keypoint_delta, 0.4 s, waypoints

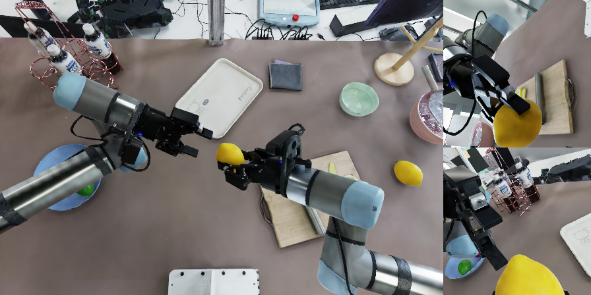R 27 581 183, -73 52 43, 67 44 61, 64. L -34 554 209, 89 39 -24, -43 88 -18, 88. Camera 816, 1 94 35, 100 -1 0

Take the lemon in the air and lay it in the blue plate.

R500500500527518525473483476 L568527470
